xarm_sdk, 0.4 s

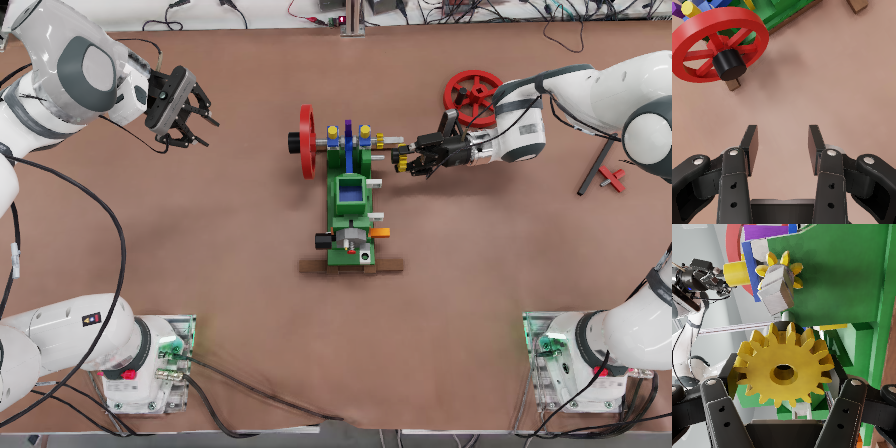R 434 -109 135, -19 98 4, -14 2 -99, 69. L 423 320 300, -1 -42 -91, -86 47 -21, 43. Camera -47 30 1042, 33 2 -94, -1 -100 -3
right.set_servo_cartesian([433.7, -108.6, 135.0, -87.6, 7.9, 11.0])
right.set_gripper_position(667)
left.set_servo_cartesian([422.8, 320.0, 300.3, -166.8, -21.4, -123.6])
left.set_gripper_position(420)

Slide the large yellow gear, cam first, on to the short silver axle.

right.set_servo_cartesian([437.7, -95.4, 130.9, -86.9, 8.2, 11.2])
right.set_gripper_position(275)
left.set_servo_cartesian([422.8, 320.1, 300.3, -166.8, -21.4, -123.6])
left.set_gripper_position(418)
